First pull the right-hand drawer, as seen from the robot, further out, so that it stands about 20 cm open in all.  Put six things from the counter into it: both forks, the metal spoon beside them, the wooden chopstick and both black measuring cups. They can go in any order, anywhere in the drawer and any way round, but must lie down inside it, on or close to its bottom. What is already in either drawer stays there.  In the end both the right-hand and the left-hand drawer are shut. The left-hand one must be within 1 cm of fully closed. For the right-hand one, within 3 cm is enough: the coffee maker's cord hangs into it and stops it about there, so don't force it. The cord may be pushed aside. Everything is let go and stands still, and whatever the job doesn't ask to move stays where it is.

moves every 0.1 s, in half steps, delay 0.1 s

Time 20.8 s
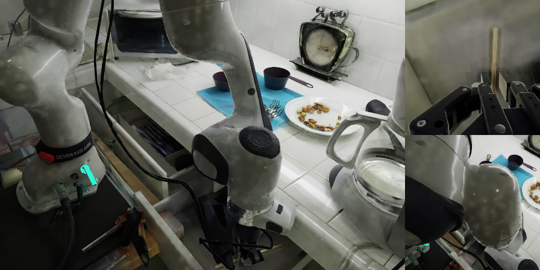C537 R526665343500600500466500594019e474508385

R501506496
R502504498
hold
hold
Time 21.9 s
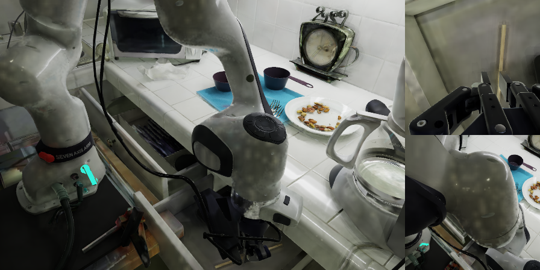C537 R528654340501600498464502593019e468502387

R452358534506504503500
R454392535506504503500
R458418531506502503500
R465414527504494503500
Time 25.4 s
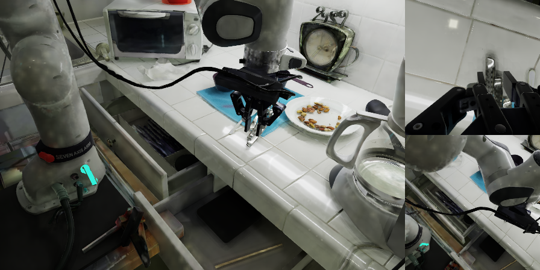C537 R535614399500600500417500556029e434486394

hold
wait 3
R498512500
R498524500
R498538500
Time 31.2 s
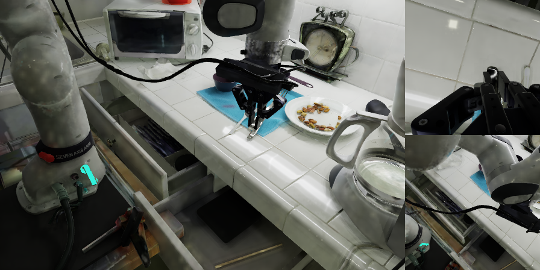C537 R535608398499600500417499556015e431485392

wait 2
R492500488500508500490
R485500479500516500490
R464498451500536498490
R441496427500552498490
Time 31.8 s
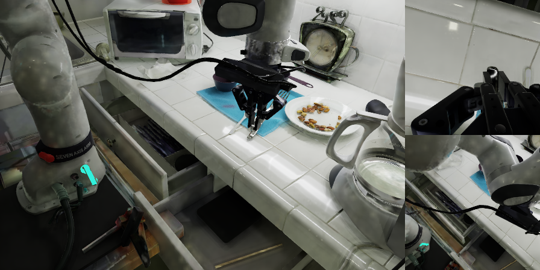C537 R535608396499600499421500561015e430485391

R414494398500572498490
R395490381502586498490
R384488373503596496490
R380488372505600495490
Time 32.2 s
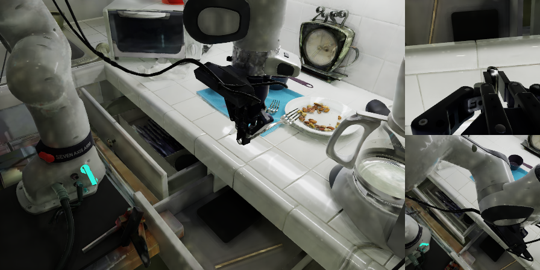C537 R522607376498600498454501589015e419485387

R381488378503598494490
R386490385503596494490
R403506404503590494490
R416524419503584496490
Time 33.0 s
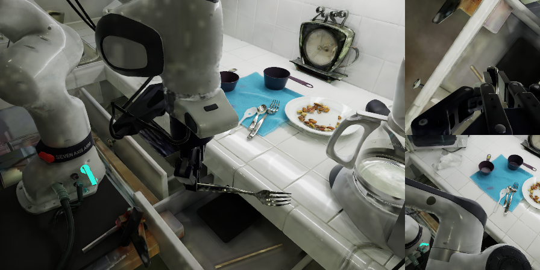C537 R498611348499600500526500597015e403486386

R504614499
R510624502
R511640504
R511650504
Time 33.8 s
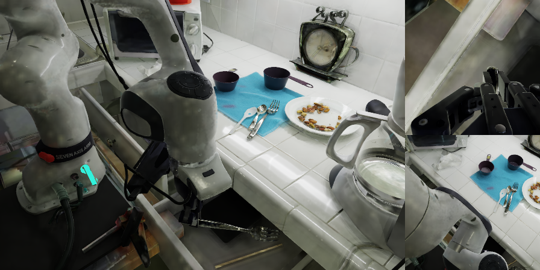C537 R501645351501600503518497598015e442489385

R582590449492408501490
R580584449494408501490
R556580457496434499490
R538576468498458500490
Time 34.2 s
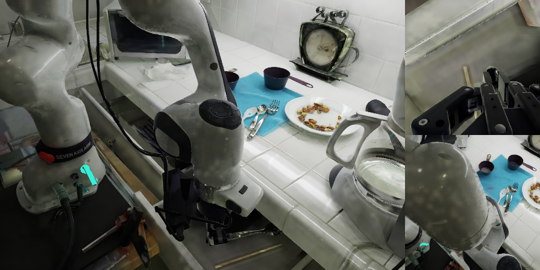C537 R512656346499600501474499597015e460497385

R520566477498478500490
R511556484498488498490
R508540487498494498490
R506526489
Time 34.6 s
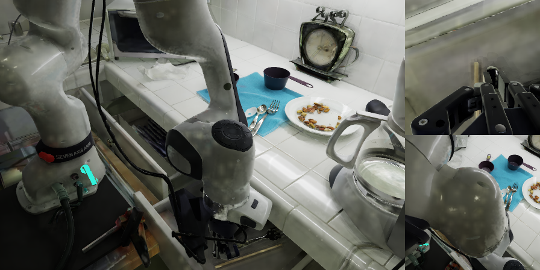C537 R514663345498600501467498594015e467502381

R504516489496496497514
R504512490497496495514
R501512492497496495514
R501512492498498498508
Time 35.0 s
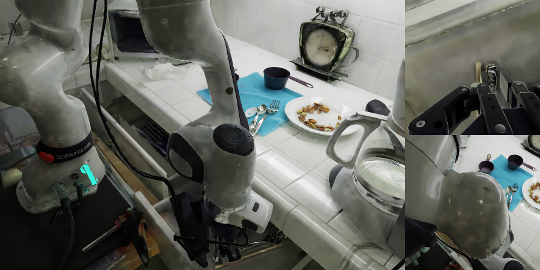C537 R514664344499600501466499594029e468503381

R497512491
R497512491
R497512491
R497512491
R497512491
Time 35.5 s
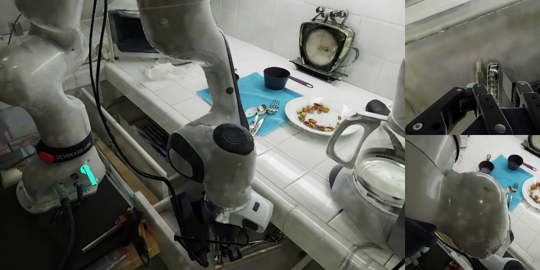C537 R514664344499600501466499594029e468503381

R497512491
R499510494
R500506498
hold
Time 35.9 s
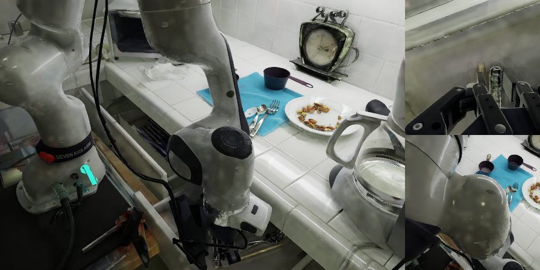C537 R514665343499600501466499594029e469504380

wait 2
R502488500
R500474502
R495436503
R493398507
R485360518
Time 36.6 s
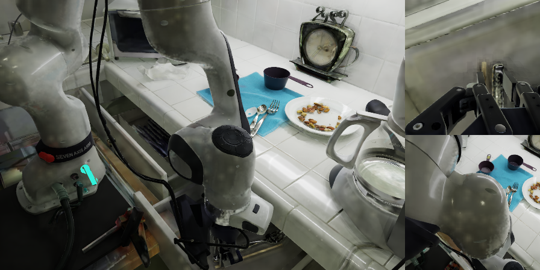C537 R515661342500600499465501593029e465501382

R477336531
R471340540
R466356543
R465386539504502499500
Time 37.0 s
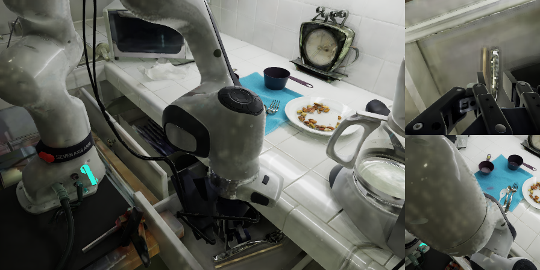C537 R516643342500600498463502593029e452493386

R466412533
R469412527504494503500
R472402524501488504500
R484382534502478502500
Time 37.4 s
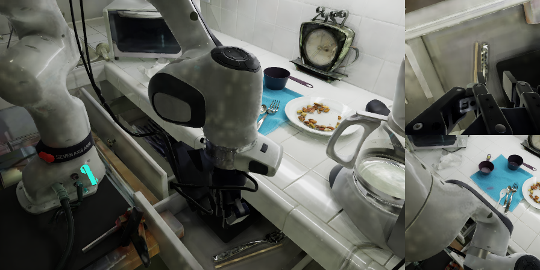C537 R514627344500600499459501591029e433487386

R492368545502474502500
R509384579502468502500
R522406609500464502500
R535444642500460502500
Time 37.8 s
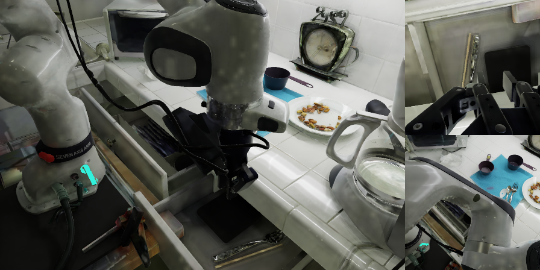C537 R516612351501600500449500586029e421485386

R544472662497458504500
R548490670497460506500
R552496673499462506500
R555498666499466506500
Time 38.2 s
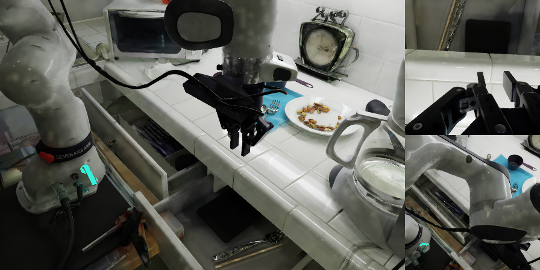C537 R526606379503600500428502570029e419485389

R556498658499468508500
R552506637499470508500
R547514620499472508500
R534536585497480508500
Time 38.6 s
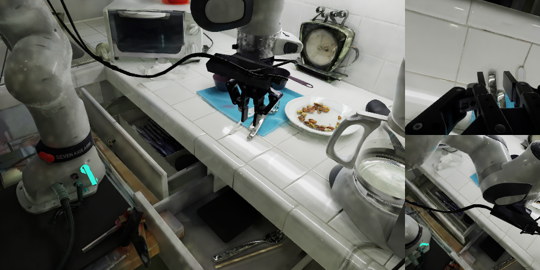C537 R534605402503600501417502556029e427485393

R523554555497488508500
R514554527499494506500
R510548512
R506530503
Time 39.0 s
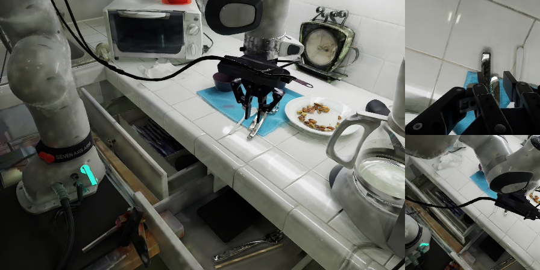C537 R536611409500600500414500552029e434486396

R504514503
hold
hold
hold
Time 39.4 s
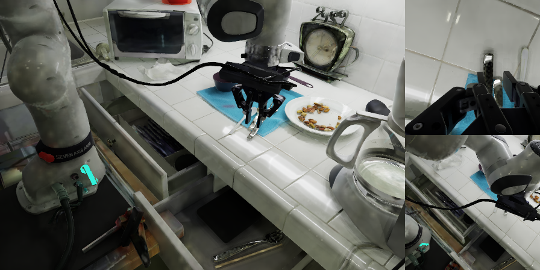C537 R537614409500600500414500551029e437486397

hold
hold
hold
hold
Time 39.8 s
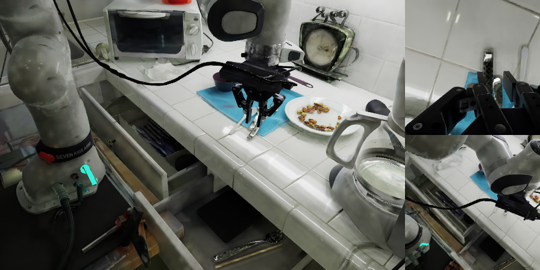C537 R537614409500600500414500551029e437486397

hold
R497512493
R497524491498502500500
R495538491
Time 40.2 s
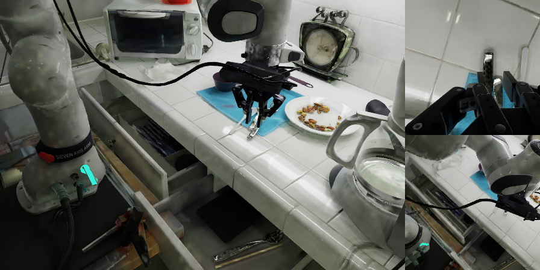C537 R537615409499600500414499551029e437487397

R495548491
R495548495
R494542497
R496526499
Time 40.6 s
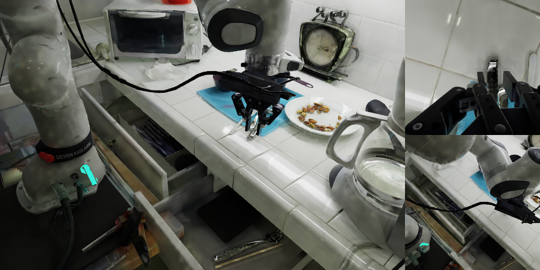C537 R537620408499600499415500552029e440487398

R496514499
R496506499502500498471
R496502501502500498471
R496502499502500498473
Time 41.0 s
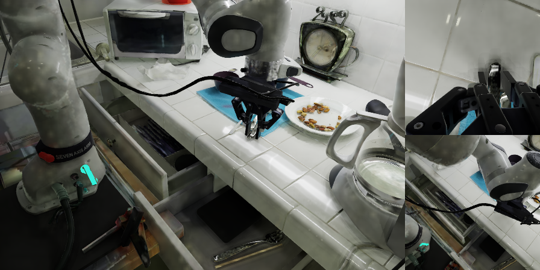C537 R537623408499600499415499553022e442488399

R496502499500500498482
R496502499500500498484
R496504499500500498484
R496494499500500498484
R496484497
R496462497
R498440498
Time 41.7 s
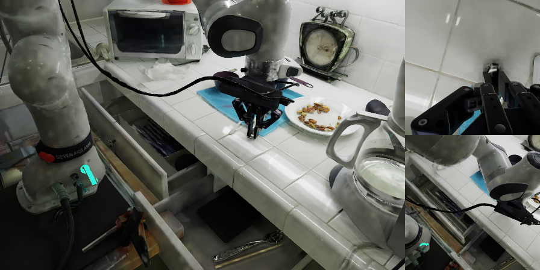C537 R537623408499600500415499553015e442488399

R494422497
R492414497
R489428494
R487444492
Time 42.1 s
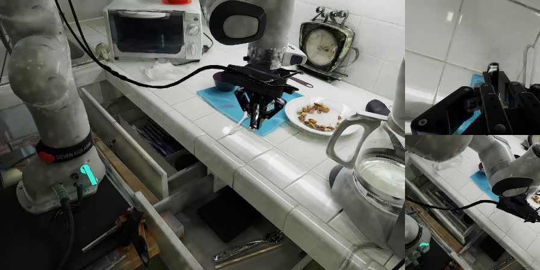C537 R539613409500600501415499553015e438487397

R487466492
R487480492
R489488492
R490490490
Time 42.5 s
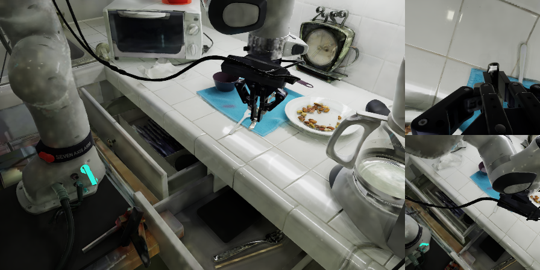C537 R538610409500600502415499553015e435486396

R490490490
R491490490
R491490492
R491490492
R491490492
R491490492
R491490492
R491490492
R495492495
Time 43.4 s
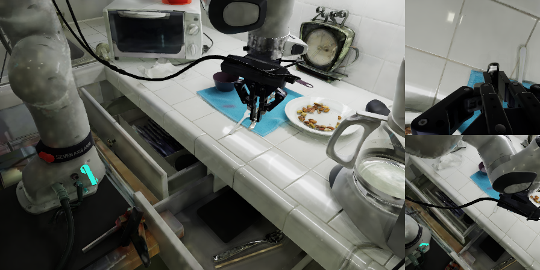C537 R538609408500600500415500552015e434486396

R496494497
R496498499
R496500499
R496500499
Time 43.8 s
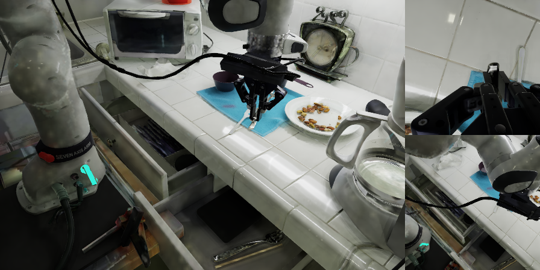C537 R537609407500600500415500552015e434486395

R496500499
hold
hold
hold
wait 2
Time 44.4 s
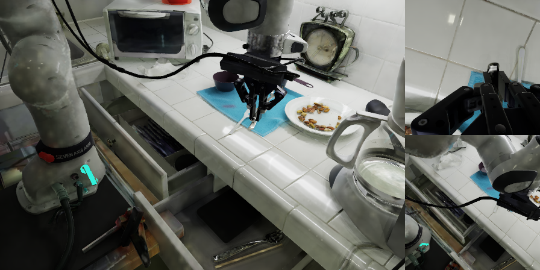C537 R537608407500600500415500553015e433486395

hold
R490500490500506500490
R483500479500514500490
R465498445500532500490
R447494416500548500490
R427492380500568498490
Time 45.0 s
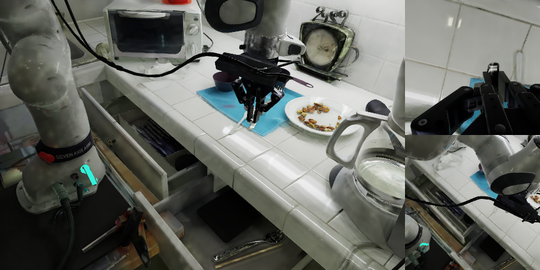C537 R535609404499600499421500561015e431485394

R410488361502582498490
R400486351503590496490
R394484350503594496490
R393484354503594496490
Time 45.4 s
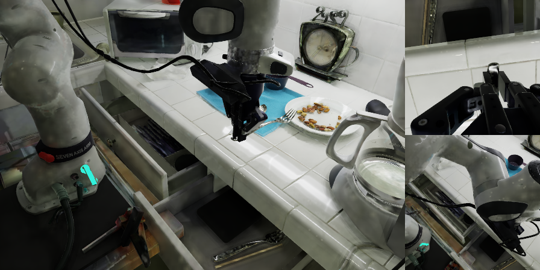C537 R521608380498600499458500591015e418485389

R394484358501594496490
R403490368501590496490
R412496375501588496490
R430522401500570498490
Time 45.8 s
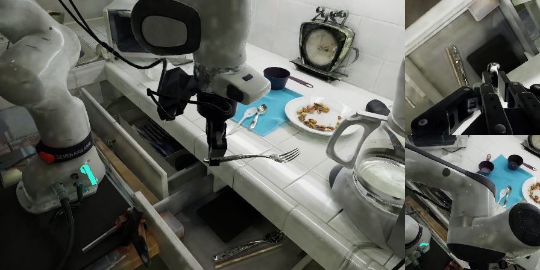C537 R506606358499600500504500600015e406486388

R446546422500554498490
R470574452500532498490
R489592472500518498490
R501602482498508500490
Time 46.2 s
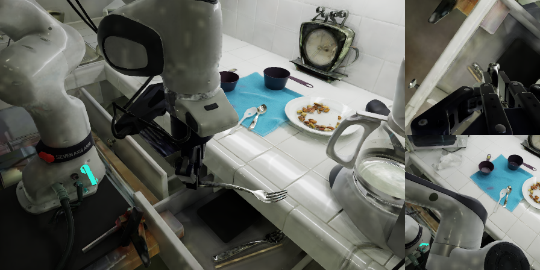C537 R498612350500600501525499597015e404486389

R507606485
R512620488
R516634491
R518642489
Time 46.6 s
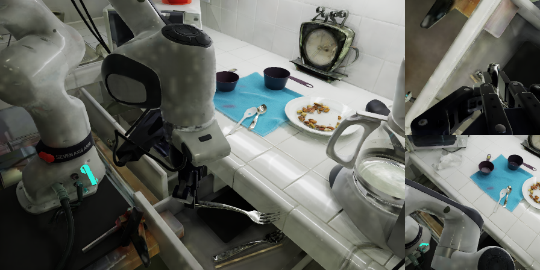C537 R498628351501600501528499596015e419485387

R517646483
R537628462495476503490
R559610441493452503490
R588592426493432503490
